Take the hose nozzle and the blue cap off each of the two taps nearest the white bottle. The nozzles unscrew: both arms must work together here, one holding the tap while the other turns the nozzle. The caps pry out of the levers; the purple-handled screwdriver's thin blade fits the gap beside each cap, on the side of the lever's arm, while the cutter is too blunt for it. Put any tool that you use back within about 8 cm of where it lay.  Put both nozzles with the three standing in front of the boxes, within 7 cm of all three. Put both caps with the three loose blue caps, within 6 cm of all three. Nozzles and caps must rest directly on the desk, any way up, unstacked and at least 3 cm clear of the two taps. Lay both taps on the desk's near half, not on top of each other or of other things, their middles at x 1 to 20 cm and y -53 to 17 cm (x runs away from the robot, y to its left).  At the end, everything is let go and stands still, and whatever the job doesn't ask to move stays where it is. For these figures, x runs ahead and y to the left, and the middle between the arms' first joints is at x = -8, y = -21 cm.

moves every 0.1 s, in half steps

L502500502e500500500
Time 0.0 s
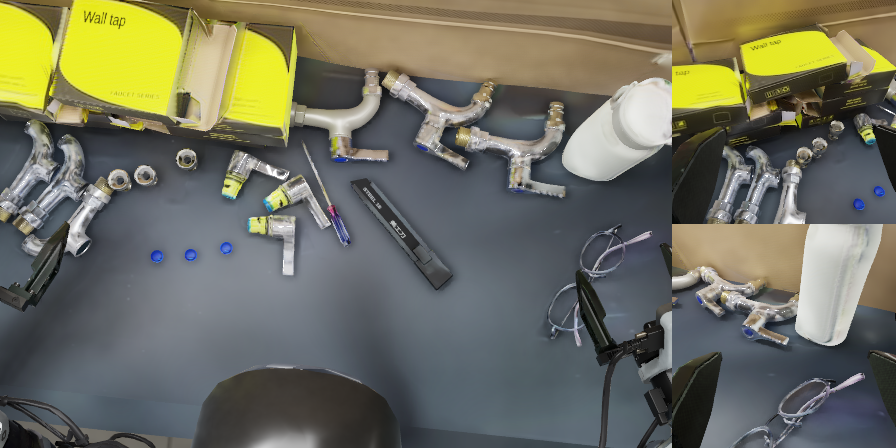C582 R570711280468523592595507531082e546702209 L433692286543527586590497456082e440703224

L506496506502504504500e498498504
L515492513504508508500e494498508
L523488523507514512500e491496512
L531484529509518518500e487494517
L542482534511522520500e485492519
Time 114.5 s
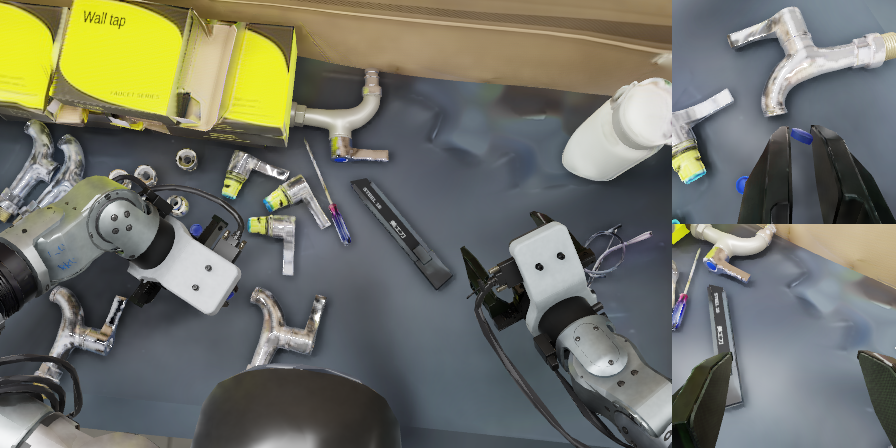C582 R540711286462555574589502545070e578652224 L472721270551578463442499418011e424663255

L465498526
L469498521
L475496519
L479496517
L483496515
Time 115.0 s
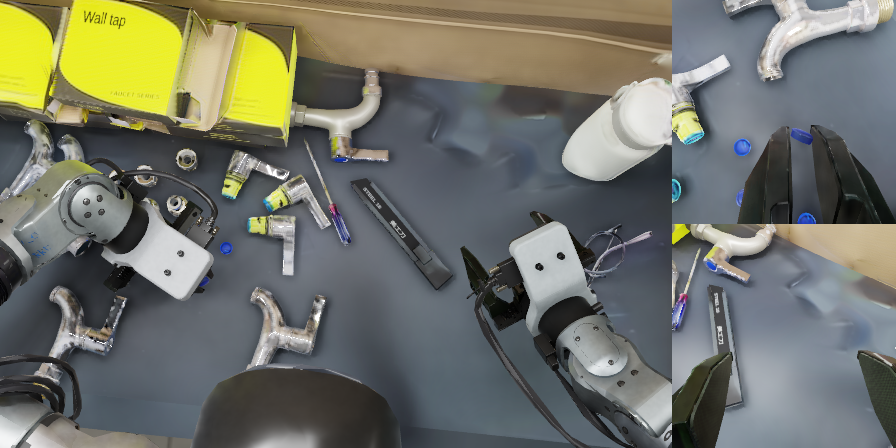C582 R540711286462555574589502545070e578652224 L466721273550579463441499419011e424664255

L487496515
L487496515
L487496515
L492496510
L498496508
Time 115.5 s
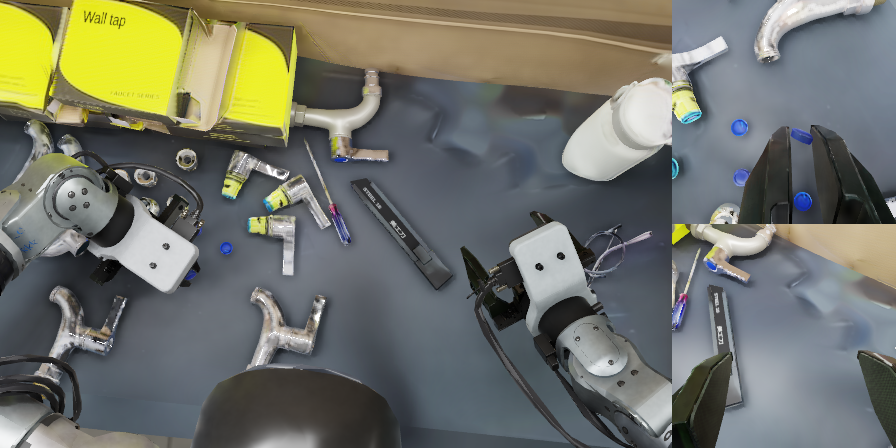C582 R540711286462555574589502545070e578652224 L463721274549579463441499419011e424664255

L502496508
L502496506
L502496506
L502496506
L500496506
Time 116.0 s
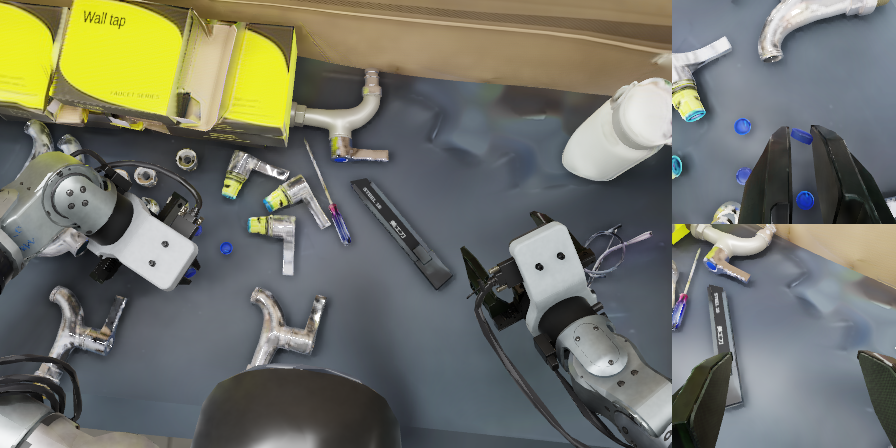C582 R540711286462555574589502545070e578652224 L463721275550579464442500419011e424664255

hold
hold
hold
hold
L500516498
L500530496
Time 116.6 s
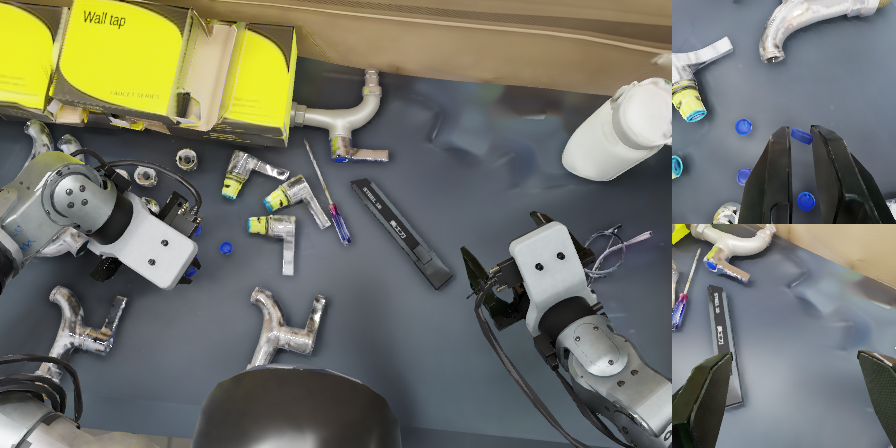C582 R540711286462555574589502545070e578652224 L464722275551578464442500418011e424665255

L498538496
L496528498
L496522498
L496520498
L496522498
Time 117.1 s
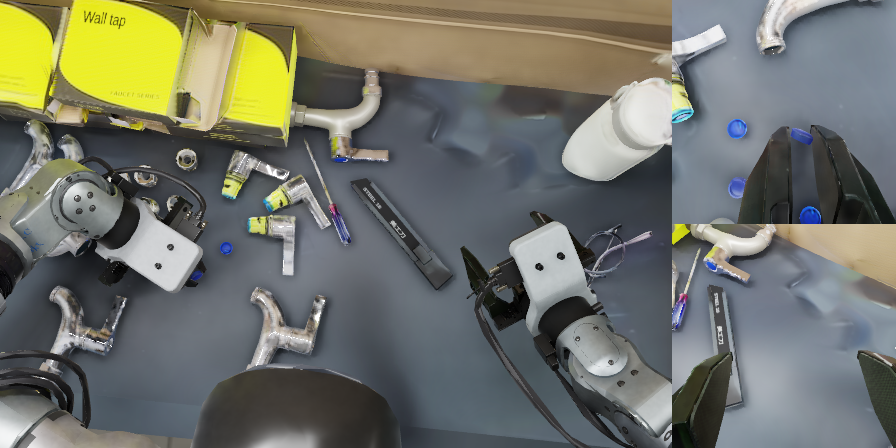C582 R540711286462555574589502545070e578652224 L464727275552578464443500418011e425668256

L494520498
L494520498
L496520498
L496520496
L496514496
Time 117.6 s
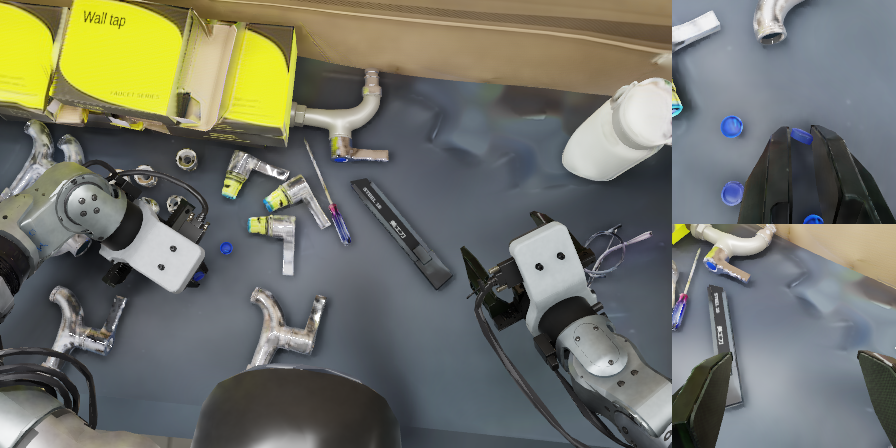C582 R540711286462555574589502545070e578652224 L464730275552578464443500418011e426670257

L496508496
L496504498
L496504496
L496504496
L496504496
L496504498
hold
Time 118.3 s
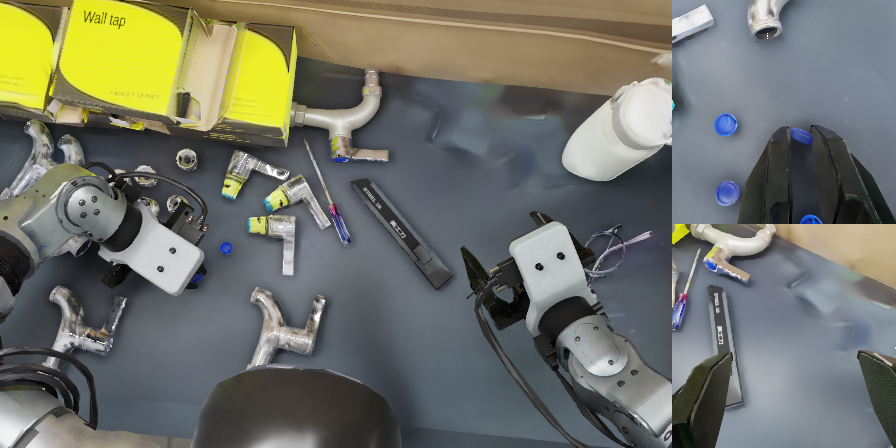C582 R540711286462555574589502545070e578652224 L463731275551578464442500418011e426670257

hold
L500500500500502500514
L502500500500502500507
hold
hold
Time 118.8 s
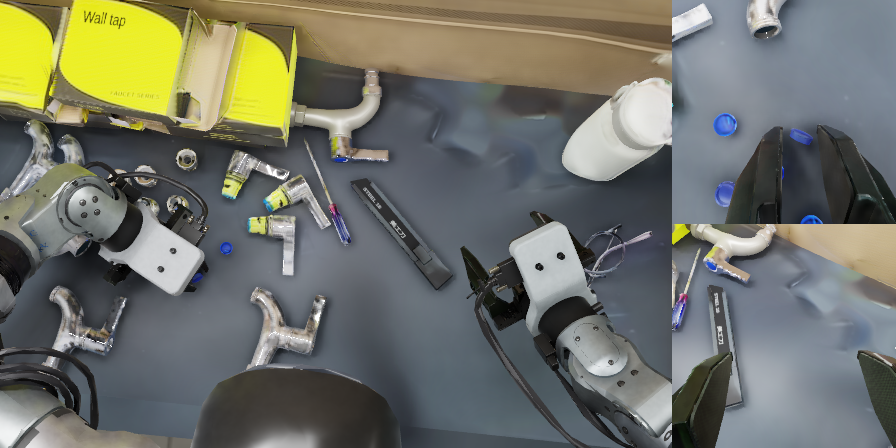C582 R540711286462555574589502545070e578652224 L463731275551578464442500419018e426670257

hold
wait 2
L500472500
L500446500
L502426498
L506422498
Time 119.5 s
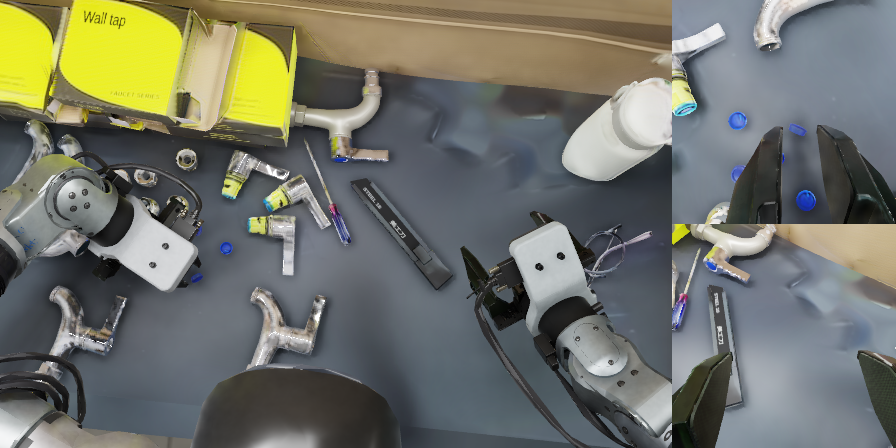C582 R540711286462555574589502545070e578652224 L462722275549579464441500419018e424665255

L506448498
L508476496
L506492498
L502494500
L502494502
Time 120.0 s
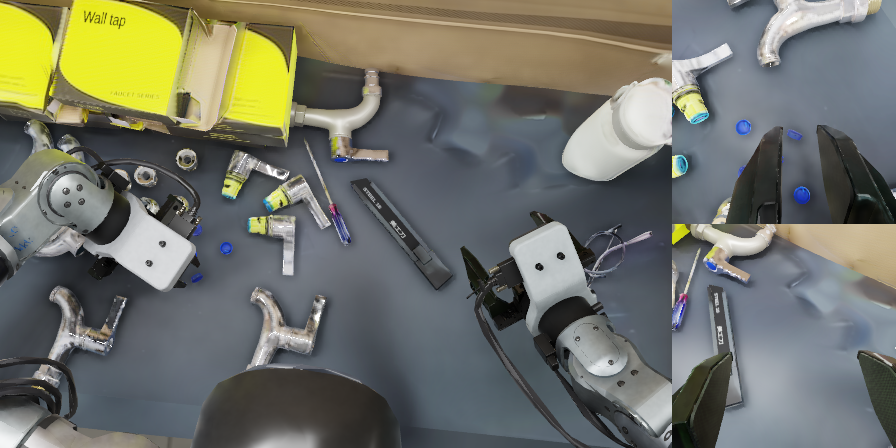C582 R540711286462555574589502545070e578652224 L463718274549579463441499419018e423662254

L502494502
L502496502
hold
hold
hold
hold
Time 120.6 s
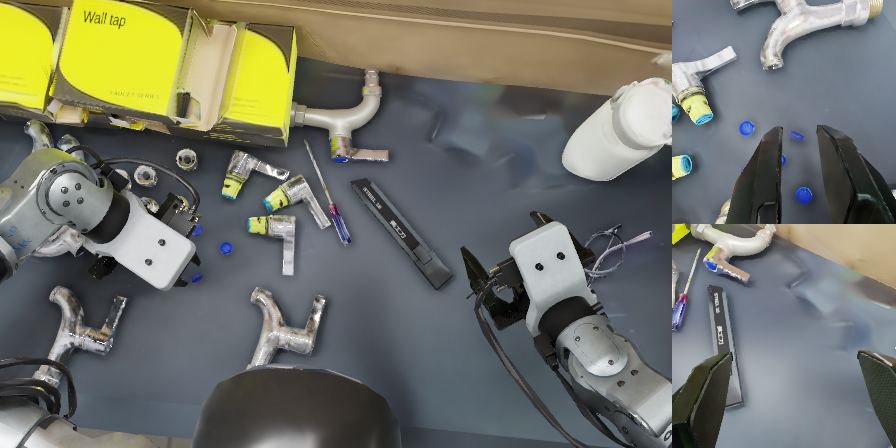C582 R540711286462555574589502545070e578652224 L463717275550578464442500419018e423662253

L490494500500484498540
L482486499498470494540
L480482495498462492538
L484480495498464490518
L484480495496464490507
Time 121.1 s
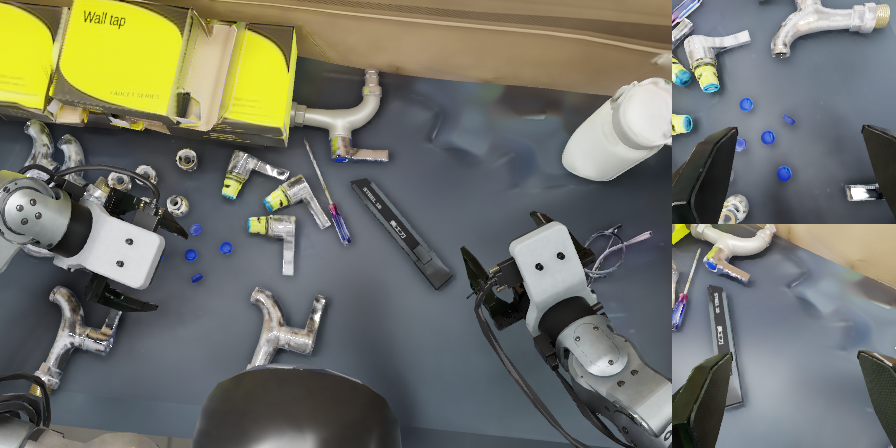C582 R540711286462555574589502545070e578652224 L458714274560576476462502408069e420657247

L482482495496462490500
L480484493496460490500
L480484493496462490500
L482482493496462490500
L482482495496462490500
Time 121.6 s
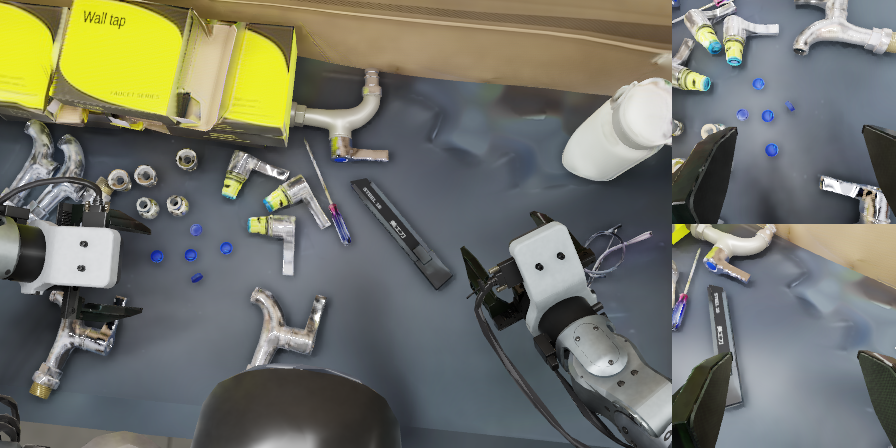C582 R540711286462555574589502545070e578652224 L453709274569572495491502400070e418652239

L490492494496476494500
L498500494496490496500
L500504494
L500504494
L500506494
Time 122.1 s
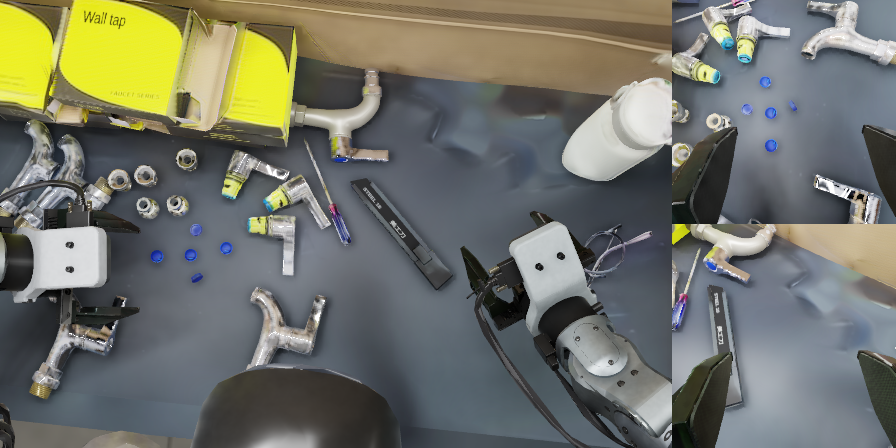C582 R540711286462555574589502545070e578652224 L453708274571570500498501400070e418650237

L498506494
L498504496
hold
hold
hold
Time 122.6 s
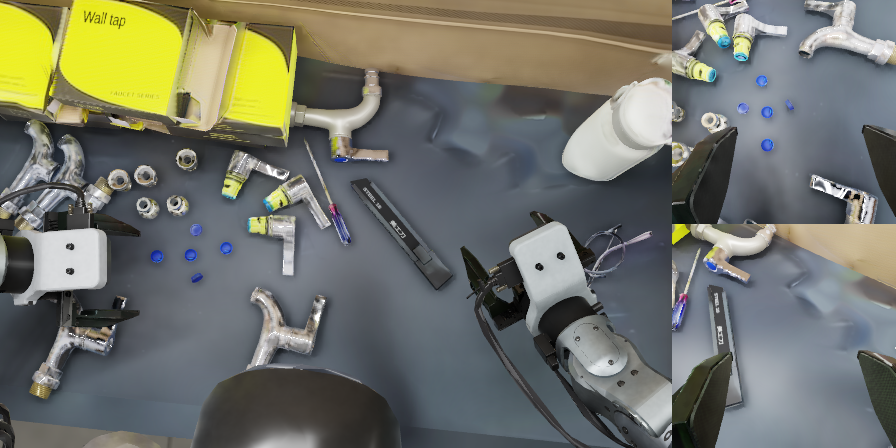C582 R540711286462555574589502545070e578652224 L453708273571570499499500400070e418650237

hold
hold
hold
hold
hold
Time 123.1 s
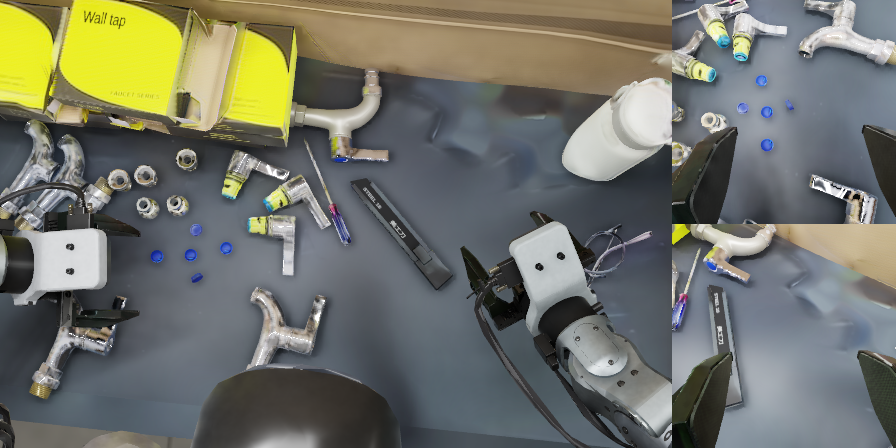C582 R540711286462555574589502545070e578652224 L453708273571570499499500400070e418650237

hold
hold
hold
hold
hold
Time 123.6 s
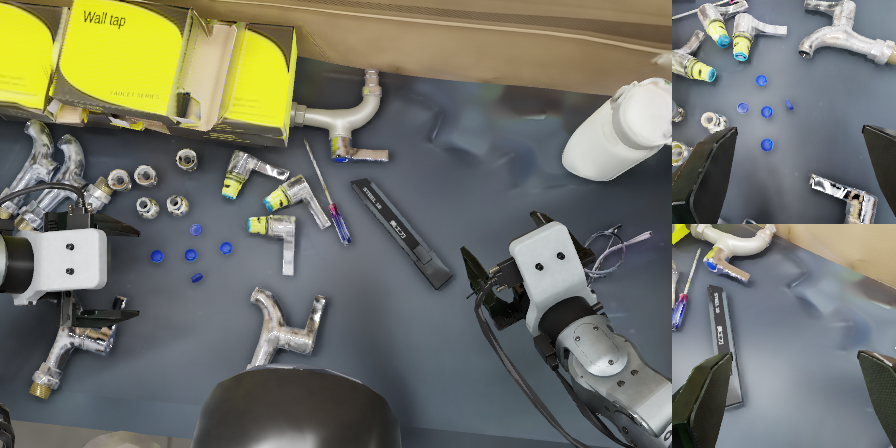C582 R540711286462555574589502545070e578652224 L453708273571570499499500400070e418650237

done
